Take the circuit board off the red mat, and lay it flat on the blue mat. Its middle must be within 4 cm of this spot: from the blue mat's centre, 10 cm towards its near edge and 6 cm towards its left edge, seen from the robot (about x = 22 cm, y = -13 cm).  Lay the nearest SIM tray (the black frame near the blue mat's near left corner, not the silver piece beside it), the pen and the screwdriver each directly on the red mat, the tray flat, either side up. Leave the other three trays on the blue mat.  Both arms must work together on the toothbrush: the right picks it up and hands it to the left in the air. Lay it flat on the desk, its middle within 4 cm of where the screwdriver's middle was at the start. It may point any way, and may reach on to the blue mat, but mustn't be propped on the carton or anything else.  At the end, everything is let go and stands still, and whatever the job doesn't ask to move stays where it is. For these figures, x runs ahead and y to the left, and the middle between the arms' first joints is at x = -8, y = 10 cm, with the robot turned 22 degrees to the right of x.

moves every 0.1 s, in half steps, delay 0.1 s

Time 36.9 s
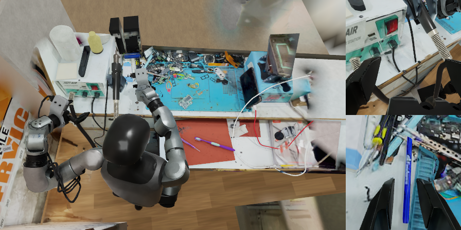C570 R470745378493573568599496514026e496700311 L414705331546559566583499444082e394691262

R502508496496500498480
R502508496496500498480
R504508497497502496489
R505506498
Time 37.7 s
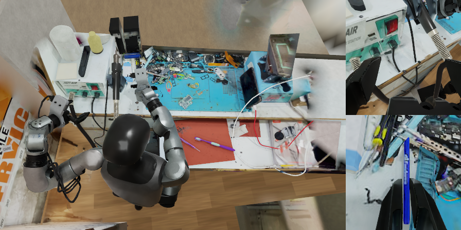C570 R470746378495573568599495513008e496700311 L414705331546559566583499444082e394691262

R513482455
R517480439
R523476435
R519476440
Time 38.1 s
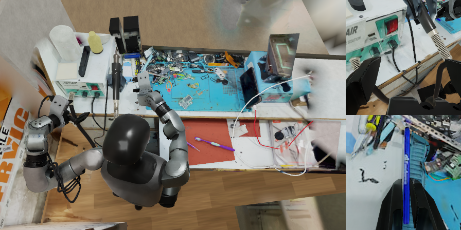C570 R474745371496574568599495512007e505708310 L414705331546559566583499444082e394691262

R510478451
R502480471502498505500
R501462473502498508500
R504442466502500508500
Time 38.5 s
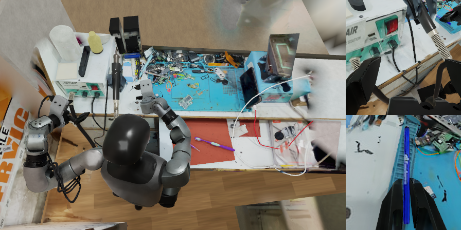C570 R477743363497574567599492514007e511714306 L414705331546559566583499444082e394691262

R503452472502500508500
R496468486502500508500e493508496
R496486500502502505500e492506498
R498488504502502505500
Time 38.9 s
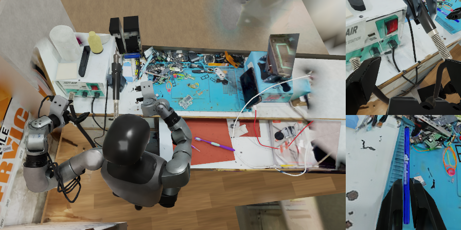C570 R478738358496574567599493514007e513715306 L414705331546559566583499444082e394691262

R500490504
R498490504502502505500
R495490504
R496494503
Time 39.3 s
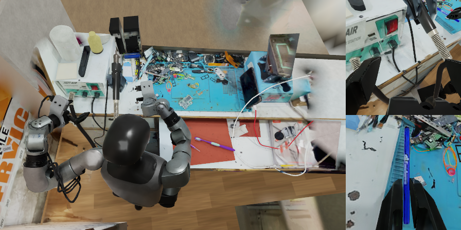C570 R478737359495574567599494514007e512715305 L414705331546559566583499444082e394691262

R497496501
hold
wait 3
R509500491502490501500
R519500485505482503500
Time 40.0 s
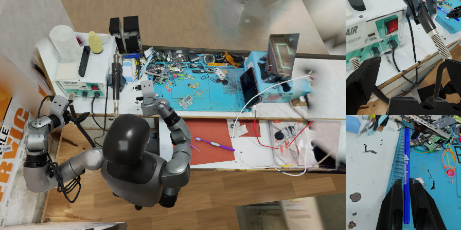C570 R478736359494573568599495514007e513715305 L414705331546559566583499444082e394691262

R535500473507470504500
R539496464509462505500
R545494458511458506500
R544494456510454507500
